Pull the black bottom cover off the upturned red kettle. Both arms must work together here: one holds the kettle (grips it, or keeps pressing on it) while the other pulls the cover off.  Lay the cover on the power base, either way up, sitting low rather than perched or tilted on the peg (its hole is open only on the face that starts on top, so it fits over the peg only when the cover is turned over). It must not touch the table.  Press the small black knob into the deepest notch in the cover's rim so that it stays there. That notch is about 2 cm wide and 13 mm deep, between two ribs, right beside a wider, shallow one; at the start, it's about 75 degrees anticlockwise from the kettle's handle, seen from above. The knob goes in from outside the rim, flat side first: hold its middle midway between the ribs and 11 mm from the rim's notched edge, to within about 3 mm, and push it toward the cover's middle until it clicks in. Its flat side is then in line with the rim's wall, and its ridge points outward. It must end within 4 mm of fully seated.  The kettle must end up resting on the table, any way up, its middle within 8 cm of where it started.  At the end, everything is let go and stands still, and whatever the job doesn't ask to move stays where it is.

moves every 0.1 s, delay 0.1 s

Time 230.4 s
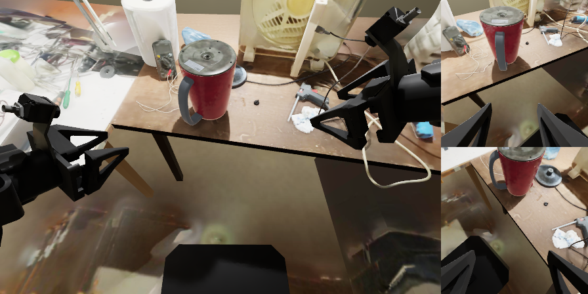C559 R542562308451571550572500570084e623571251 L452574299551549571581500442054e399588202

B520503500
B521503500
B521503500
B521502500
B521502500
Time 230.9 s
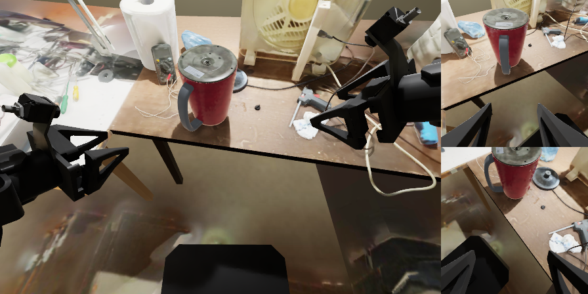C558 R543563309451571550571500570084e625572252 L453574299551549571581500442054e400588203

B521502500
B521502500
B521502500
B520502500
B520502500
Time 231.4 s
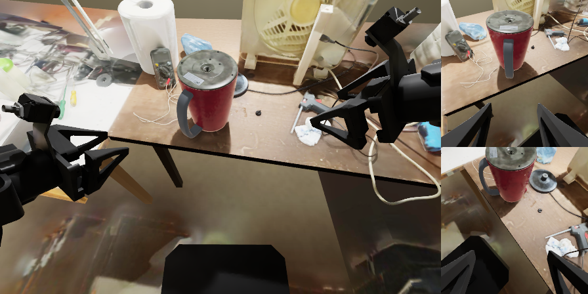C559 R546566312451571550572500570084e627575255 L456578303551549571581500442054e403592206

B520502500
B520502500
B521502500
B521503500
B521503500
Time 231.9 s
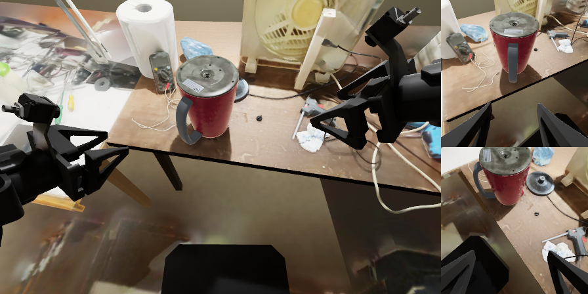C559 R545562306451571550571500570084e626570249 L455573296550549571582500442054e402587199

B521503500
B521502500
B521502500
B521502500
B521502500
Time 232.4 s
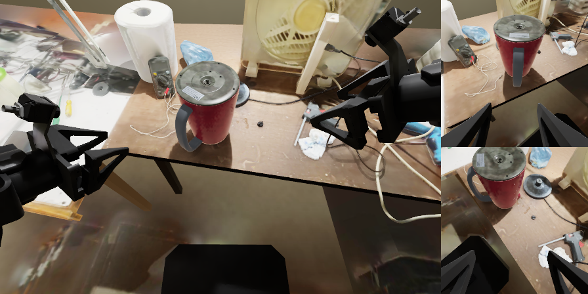C559 R545563307451571550571500570084e627572251 L455575297550549571582500442054e403589200

B520502500
B520502500
B520502500
B520502500
B516502500
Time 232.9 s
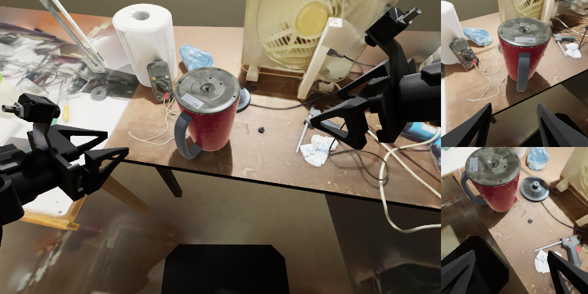C559 R545563307451571550572500570084e626571250 L454574298551549571581500442054e402588201

B511502500
B506502500
hold
hold
hold
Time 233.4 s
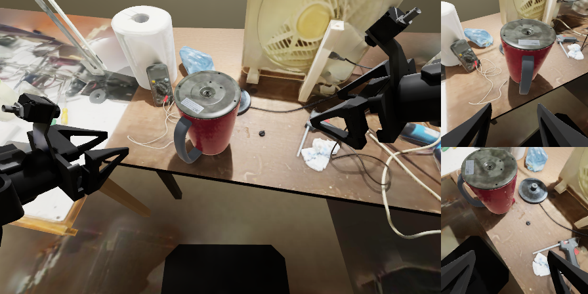C559 R545562306451571550571500570084e625568254 L455573297551549571581500442054e404589200

R486502504497499497500 L508512503
R473505509494498493500 L515524506502500499500
R459502513494496494500e485467569 L522533507500500496500
R463505513492496491500e488450569 L521536507499499496500
R467507512492495488500 L521535506499500496500
R468508513492497489500 L520536504499500496500
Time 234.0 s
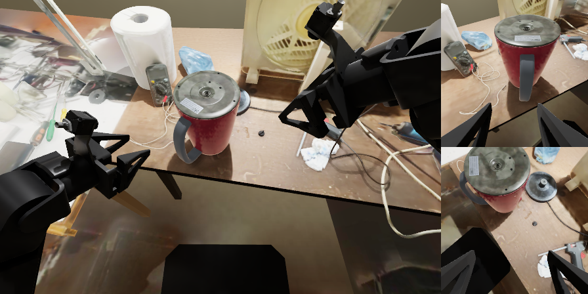C559 R532564311461583539569498572084e619556277 L462585302550544575582504443054e413594199

R462508513492496491500e466458554 L520538504498500497500
R463507513492496490500 L521539504498500497500
R466506516493497489500 L522537504499500497500
R463507514492497491500e456465538 L514525500498500497500
R464506516492498490500e454464534 L507513497496500498500
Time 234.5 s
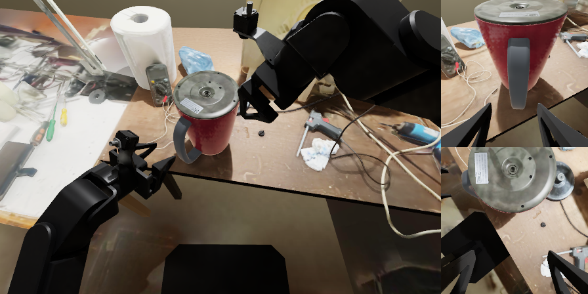C559 R514568315472593523563500577084e602538299 L471599306551541576582503443054e423599198

R466504517494499490500 L502505496
R464506516493499490500 L503502496
R464508514492498490500e451472521 L503501497
R467504517494498491500e454470517 L503501497
R479501514497500494500 L502501497
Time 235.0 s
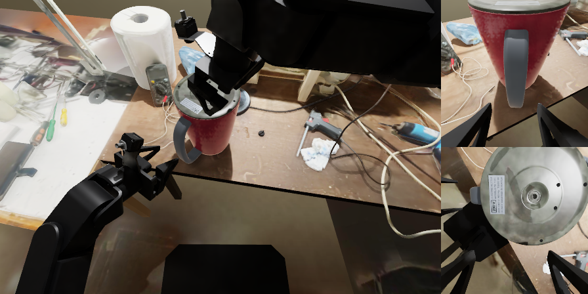C559 R498571321488599509559500581084e583525310 L471600305551542575582502443054e424599197

R483502511497501495500 L501501497
R483503507496500495500e474481505 L501500498
R480502507497499496500e471475505
R484499510500499495500
R488501506498500496500
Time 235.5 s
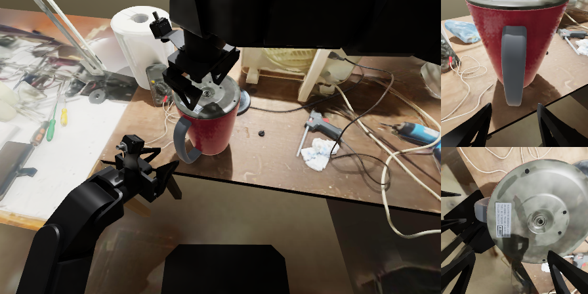C559 R492571324495600504558500581084e571516313 L471601305551542575582501443054e424599197

R488502504498500497500
R489501503e482478501
R490500503499499498500e481473500
R493497508502499496500
R490500505499500498500
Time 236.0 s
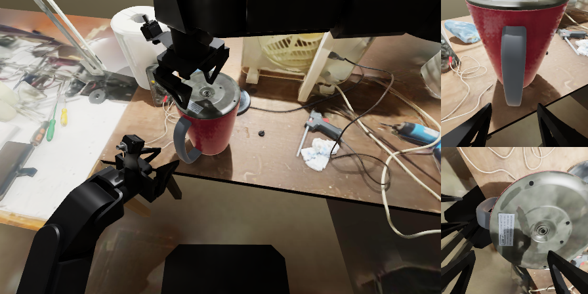C559 R488572326498600501558500582084e565509314 L471601305551542575582501443054e424599197

R493503500e487489500
R495502500e491489499
R498498503
R496498502
R496500500
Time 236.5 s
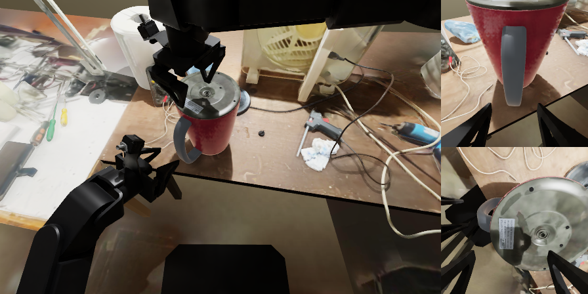C559 R487573326500600498558502582084e562506314 L471601305551542575582501443054e424599197

R496500501
R496500500
hold
hold
hold
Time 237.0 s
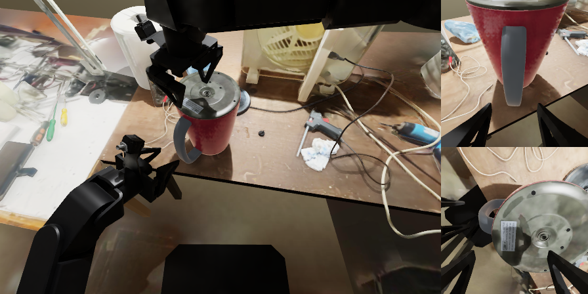C559 R486573326500600499557501582084e561506314 L471601305551542575582501443054e425600198

hold
R500503500498500501500 L506505510
R500506500496500503500 L510509517
R500506500496501502500 L509509517
R502509498495502502500e500491499 L506506517
R502509498495501503500e499487498 L505507514
R508505505499500499500 L506507514
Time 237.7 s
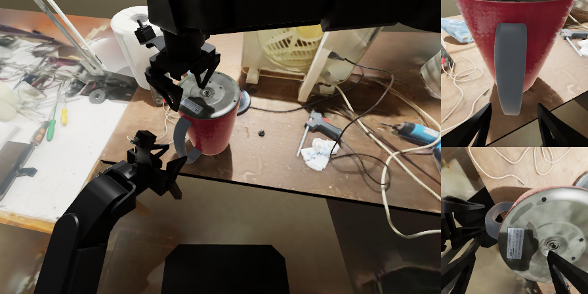C559 R486577325496600493556508582084e561506314 L476604310552542574582500443054e428602202

R503499505499501501500 L504505512
R502501502497502502500 L502505510
R502503500497501502500e501493499 L502504509
R502504500497501502500e500492499 L502504509
R506503503498501500500 L503504509
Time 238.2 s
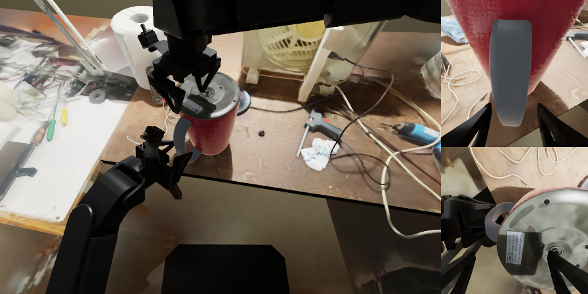C559 R485578325494599490556512582084e560504313 L478606313552542574582500443054e430603206

R502500503498502502500 L503503509
R502500502 L501502507
R503500500 L499501505501500501460
R503500500e501495499 L498501504501500501460
R503500500e501495499 L498501503500500501460
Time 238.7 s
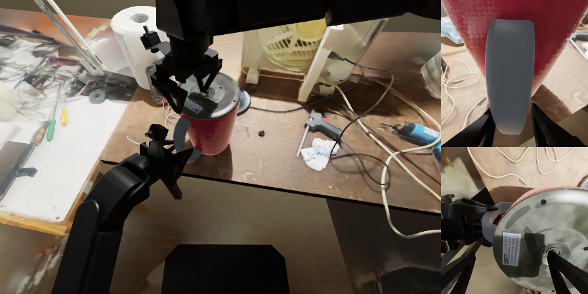C559 R484579324491599488556515582084e560503313 L479607315552542575582499443019e431604207

R505499503 L498501503500500501481
R502497503 L498500503500500501484
R501497503 L498500503500500501484
R501497502 L498500502500500501484
R500498501 L499500501
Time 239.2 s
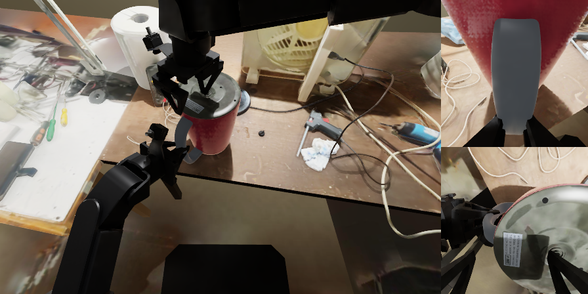C559 R485579325492599489557514581084e560503313 L479607315552542574582500443017e431604208

hold
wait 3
R501503500
R502505500
R502507500499500499500
R503508500
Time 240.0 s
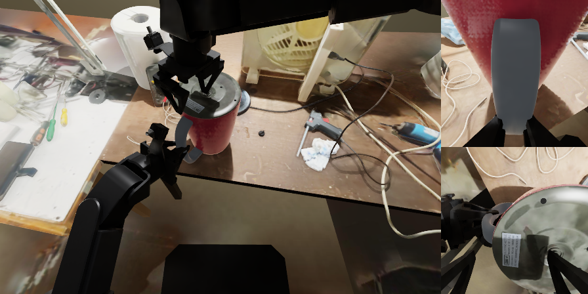C559 R486579326492599489556514581084e560503313 L479607316552542574582500443017e431604208

R502509500
R502510499
R502509498e498501500
R501508497e498501500
R501505497
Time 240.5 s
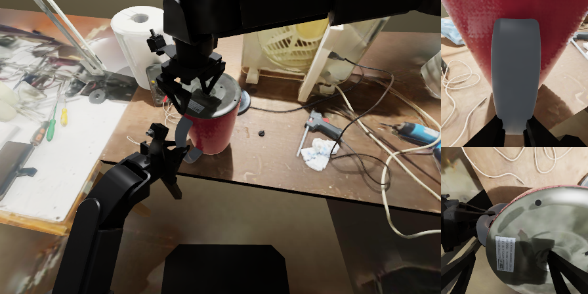C559 R487582326493599489557514581084e560503313 L479607316552542574582500443017e431604208

R498503497
R498502497
R498502497
R498501498
R499501498
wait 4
R499501499499499500460
R499500499499499500460
R500499501500500500460
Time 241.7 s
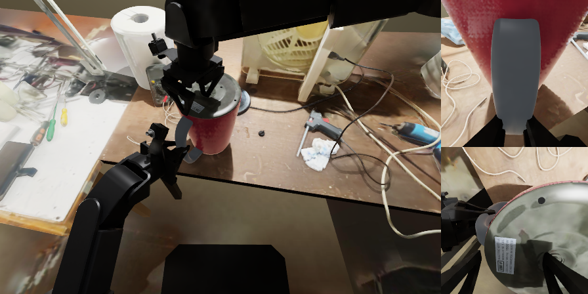C559 R487582326492599488556514581068e560503313 L479607316552542574582500443017e431604208

R500499501500500500460
R500499500500500500460
R500499501500500500460
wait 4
R500498501 L499503500
R500496501 L499506500
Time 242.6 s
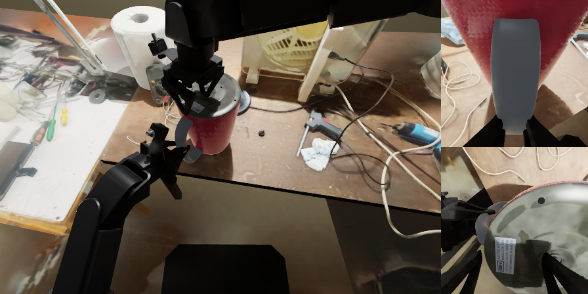C559 R487582326492599488556514581068e560503313 L479607316552542575582500443017e431604208

R500494500 L499510500
R500491500 L500513499
R500489499 L500512498
R500488499 L499512497
R500485498 L499511497497500500490
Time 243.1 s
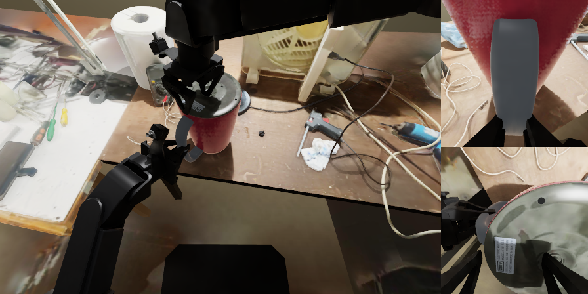C559 R487582327493599488557514581068e560503313 L479607316553539576582502442017e431604208

R500482498 L499511498497500500490
R498482498 L499510498497500500490
R498477499 L498506498497499500490
R498472499 L498501499497499500490
R499478499 L498501499
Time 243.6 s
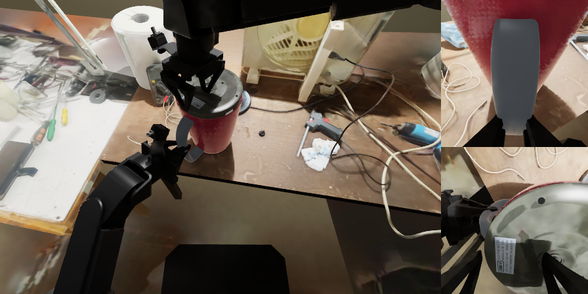C559 R487577327494599487557514581068e560501313 L479607317553540575582501442017e431604208

R499485499 L498501498
R500491497 L499501498
R501492497 L499501498
R500492497 L499501498
R500492497 L499501498
R500492497 L499501498
R500494498 L499501498
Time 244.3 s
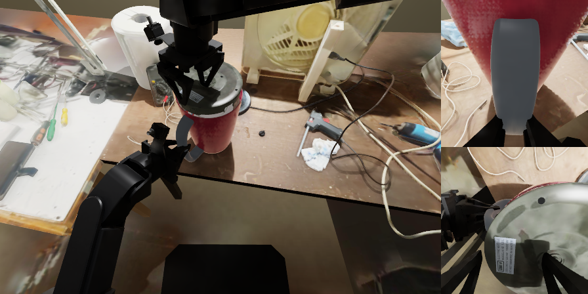C559 R487574327493599488557514581068e560498312 L479607317553540575582501442017e431604209

R501497499 L499501498
L499501498
L499501498
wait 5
R500485500 L500499500500500500534
R501470499500500501490 L500499500500500500534
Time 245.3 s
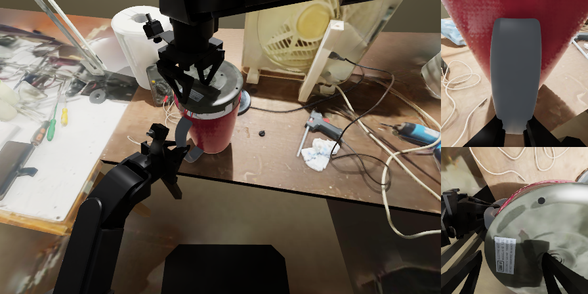C559 R488573326494599486556515581068e562497312 L479608316552541575582500443021e431604208

R499473502 L501498501501501500528
R503479501500500506490 L502493504502501500508
R506483496498500508490 L502493504
R511483495498500512490 L494487492
R511486494498498514490 L486479482
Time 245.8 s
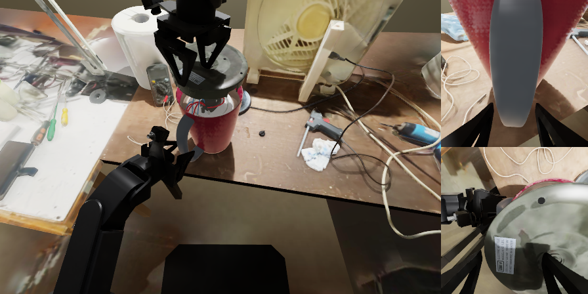C559 R489560326482597487555521581068e570493310 L479609315552543574582498443049e429603206

R508493494498498509490 L486480484503501501500
R509498493497499511490 L488478484505504501500
R509500489495498516490 L489469486507506499500
R517500488494499518490e548541494 L484462488511508501500
R518500491494500518490e547545491 L485461491512510501500
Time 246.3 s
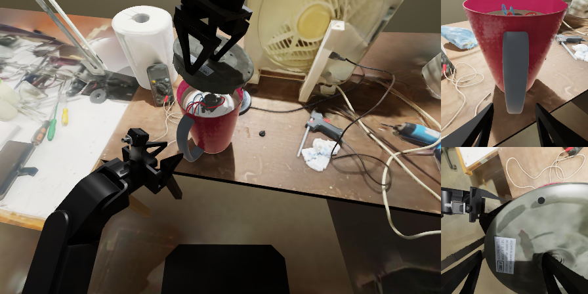C559 R495554323459590483545536582068e587499306 L472597308559535573577502437049e421599202

R513499488494498519490 L487460495513511500500
R513499488495498518490 L489458498515511500500
R509500494497500511490 L493472500510507501500
R510502493496500511490e521530490 L493470502510507501500
R508498490496498516490e523537487 L494462499513511499500
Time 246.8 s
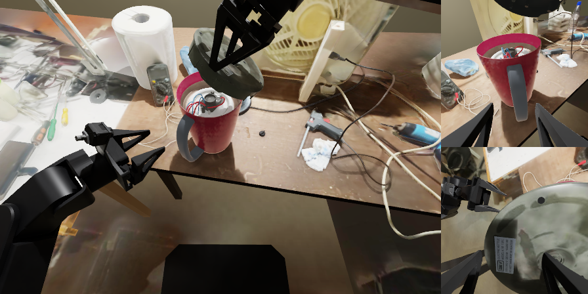C559 R500551320437575478531550581068e604513301 L469583305572521567566512426049e407592205

R509503493496499512490 L491471502510507501500
R512503496496500511490 L493472504510507501500
R510496493496499516490 L497465501512511499500
R516499493494500518490 L500461509514512499486
R518502493494500518490e520540478 L504465515514511500486
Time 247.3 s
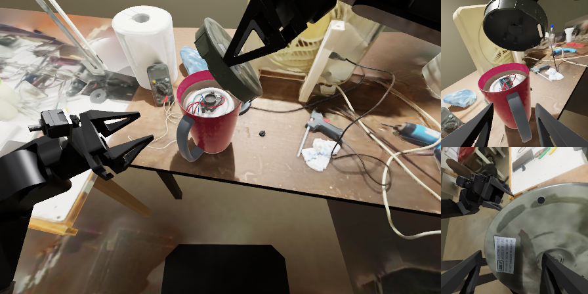C559 R506548316420553472512560579068e613525294 L467567305583507555552527419043e400589214

R514500493495500516490e515539481 L515470519512509499492
R512499494495500516490 L522475519509509499500
R509500495496500512490 L520481515507508499500
R509502498496500510490 L522484516507506499500
R510501497496500511490 L527485518507506498500
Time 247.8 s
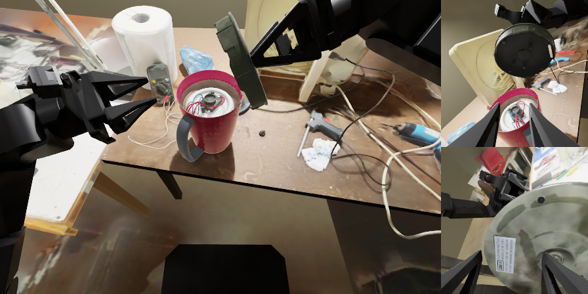C559 R512544311410530467494564577068e620537286 L474556313590498544541540418034e399588233

R511502500495501512490e504527486 L532480520507508497500
R508505503495502507490e502524489 L520487514505505499500
R507505503495502508490 L519489514505504499500
R508501501496500510490 L524487516506506499500
R510503502495501510490 L529482519506507498500e519497542
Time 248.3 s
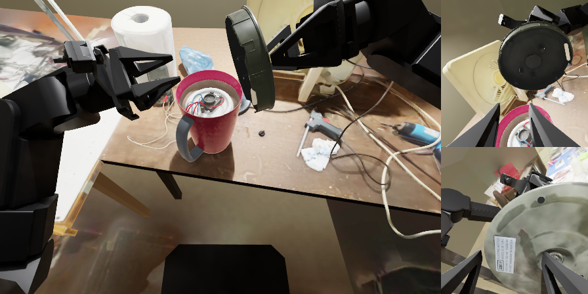C559 R515541308407512464480564574068e622544281 L486550320594492534533548419034e406590248

R508507505496503506490 L519484515505504499500
R504507506497503503490e499515493 L515491511503504500500
R502507505497502501490e497514495 L516492510503504499500
R499507504497501501490 L517489511504504499500
R498507504 L514490508503503499500
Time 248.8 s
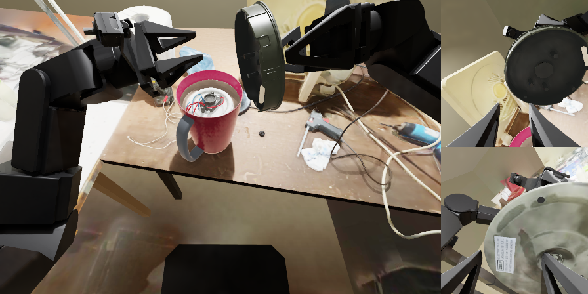C559 R518541309406506466477564573068e622549279 L494545326596488526529553420034e412589261

R498506504 L511493507502502500500
R497506502 L510494505502502500500
R497504500 L509494504502502499500
Re496510498 L508494504502502499500
Re497510497 L509494504502502500500
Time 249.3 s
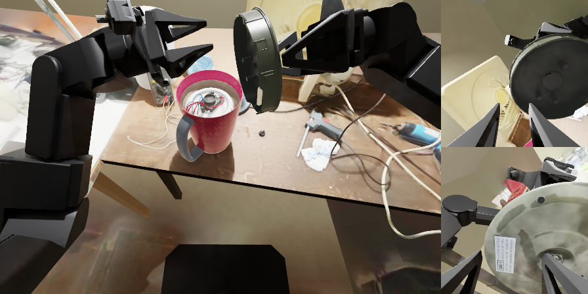C559 R518543310406506466478566572068e622550278 L497543328596486524527555421034e416589266

R500498501 L509493505502502500500
L507494503
L505497502
L503498500
R501498501 L503498500
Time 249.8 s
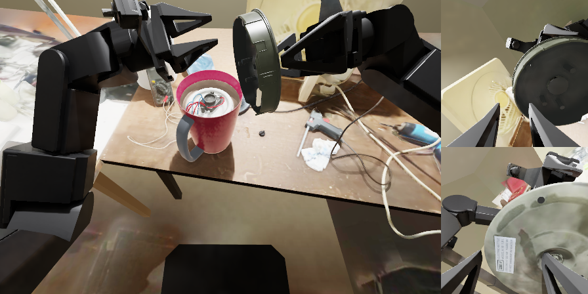C559 R518543310406505466477566572068e621552278 L499542330596486522527556421034e417588268

L503498500
L503498500
L503497500
L502498500
hold
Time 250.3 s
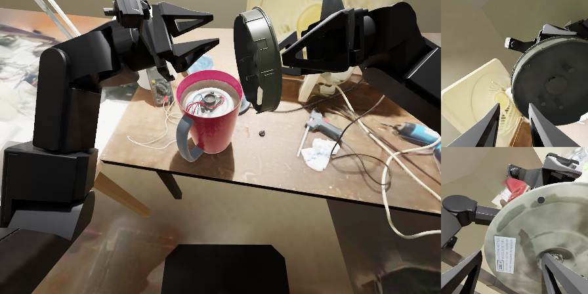C559 R518543310406505466477565572068e621552278 L500542330597486522526556422034e418588269

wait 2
L508498502
L515498503
L513497501
L510497501
L509498504
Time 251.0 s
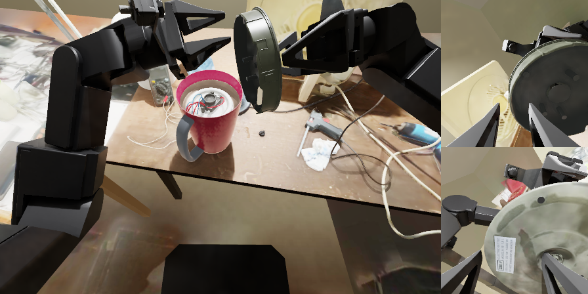C559 R518543310406505466477565572068e621552278 L504541330597486521525556421034e422588271

L512497503
L508498501
L505499501
L505499502
L508498502
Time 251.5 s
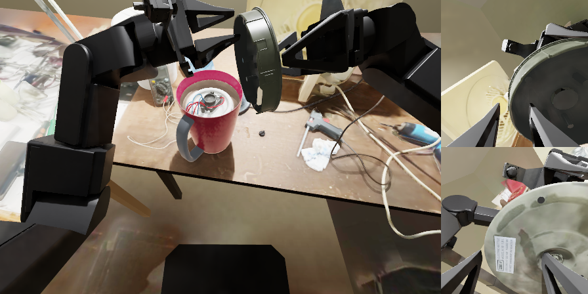C559 R518543310406505466477565572068e621552278 L508541331597486521525556422034e424589272

L508498502
L507498502
L504498501
L502499501
hold
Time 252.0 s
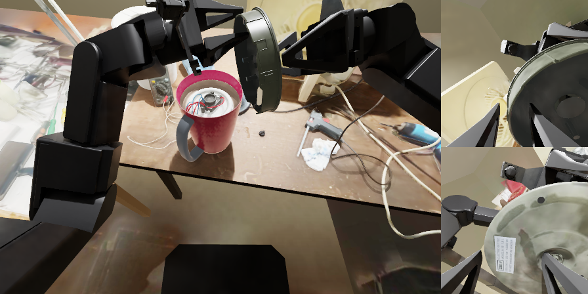C559 R518543310406505466477565572068e621552278 L511541332597486521525557422034e427589274

L500499501500499501466
L500498500500499500466
L500497499501500499480
L500498498
hold
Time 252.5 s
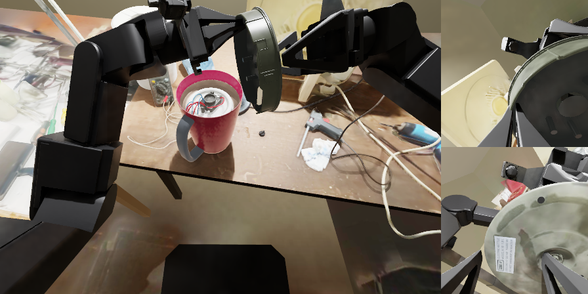C559 R518543310406505466478565572068e621552278 L511541332597486522526557422003e427589274

hold
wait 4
R500500499500500499518
R500499500500500499518
R500499499500500500516
R500498499
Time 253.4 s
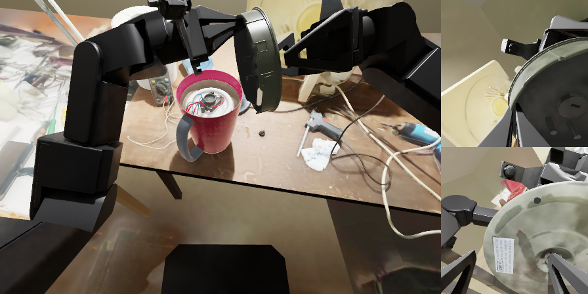C559 R518543310406505467478566572084e621552278 L511541332597486522526557422003e427589274

R500498499
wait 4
R513500505500501499500
R525501510500501498500
R528508516500504493460 L493502502494495503498
R527515522500507488460 L487504503488490505498
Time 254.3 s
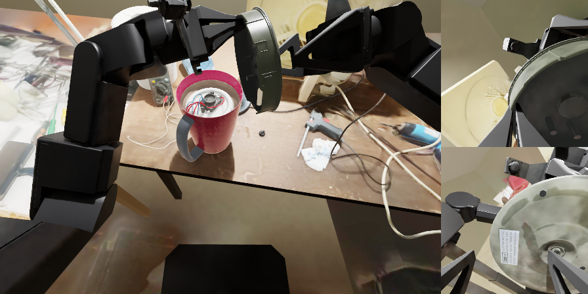C559 R523545311406508465479567572070e623551277 L511541333596490526527554421003e426589273

R521519519500507485470e508495491 L483504500488489505498
R517519519501508483491e506496494 L480509500487489506498
R514518518501508484500 L480508500487489507498
R514526516500508482500 L482506500487489507498
R514525516501508481500 L483506499488489506498
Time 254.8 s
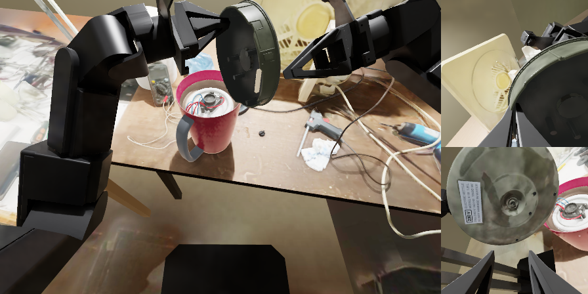C559 R530556319409535476507568573039e626548274 L503542335588507546541537417003e422589270

R514524516501508480500 L484507498488489506498
R513523514501507481500 L483508497487489506498
R512523512500506481500 L483505498487490506498
R512523512500506481500 L483505498487490506498
R512522513501506481500 L483504500488489506498
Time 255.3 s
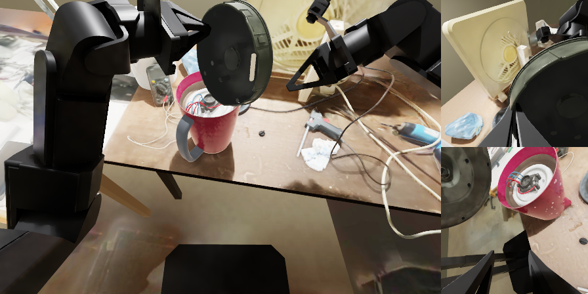C559 R536571326424564487539560569039e626544276 L494547336575529560556520420003e420588269

R510522512501506481500 L484503499488490506498
R508522511501505481500 L484501500488490506498
R506521509501504482500 L485498501489490506498e481480513
R503521510501504483500e490485518 L485499502490489506498e477475514
R501523510500504483500e487485520 L481502501490489509498
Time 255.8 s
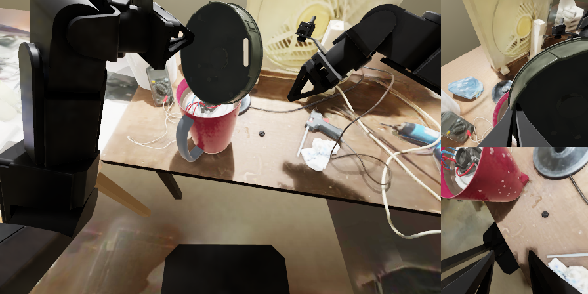C559 R542584332449586495565543562039e624540281 L487550336559551563570507429003e416583273

R503526512501505481500 L482502502488489507498
R496530510500505483500 L486501502489490506498e471462517
R493533509499504484500 L485499503491491507498e457445518
R495524509499503489500 L482501502493494508498
R493523509500503491500e479495519 L486501502494494506498
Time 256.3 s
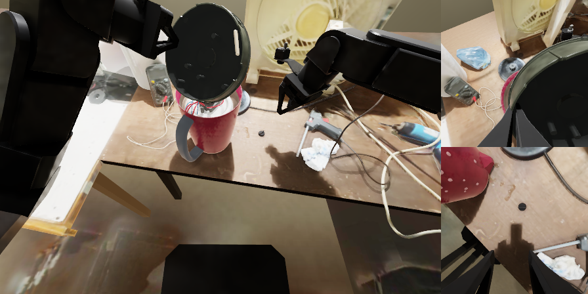C559 R541599335474597497579523557039e615540290 L478551338541568561582502442003e405568280

R495528511501504488500e475496520 L491503501492493504498e478456511
R492531510500503487500 L486502502492493507498e475448512
R492519507500502493500 L483497504497494506498
R495517505500502494500 L493499502499498503498
R498518505500503494500 L497502501e490481500
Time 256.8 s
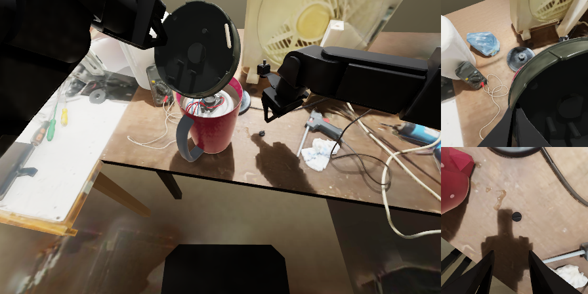C559 R538610339488599500584510553039e605541297 L475552338533575557586500449003e397552284

R494519504499502494500e480499512 L497502500e488477500
R495518502499501495500e482498511 L492498501
R499514502499501495500 L492496502
R500505508501502496500 L498499501e491479500
R498504507501501497500 Le489473500
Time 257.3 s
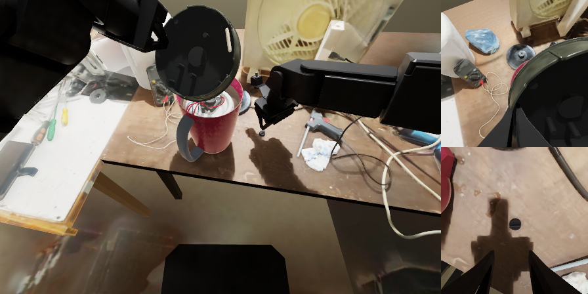C559 R536618339495600498586505550039e599542300 L476553338534576555586498449003e395548285

R498504506501501497500 L495499500
R498505505501501497500
R499506505501501497500e489495507
R499505503e490493506 Le492475501
R501500504 Le492475501
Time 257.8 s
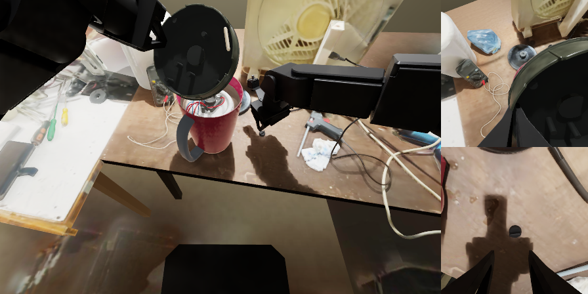C559 R535622339499600498587502550039e596543302 L477554337534577554586497449003e393542285

R501496507 L494497501
R500496505
R500496504
R499497504
R499497503 L501502499
